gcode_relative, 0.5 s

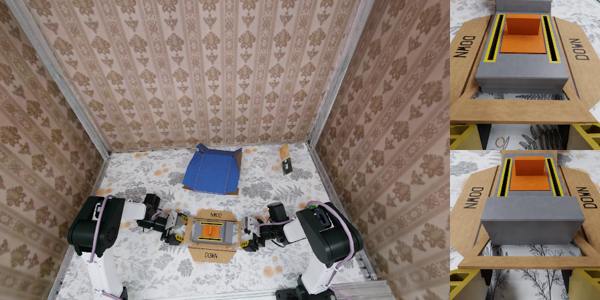R 231 -116 24, 12 87 -48, 99 -14 -1, 61. L 267 115 18, -14 -87 -47, -99 15 3, 60. Camera -89 -35 896, 67 -4 -74, -7 -100 -1

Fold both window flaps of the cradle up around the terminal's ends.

T1 G91 G1 X1.8 Y9.2 Z5.5 A-0.1 B0.0 C-0.2 S59.8
T2 G91 G1 X-2.2 Y-9.7 Z4.9 A0.2 B0.3 C0.2 S60.4
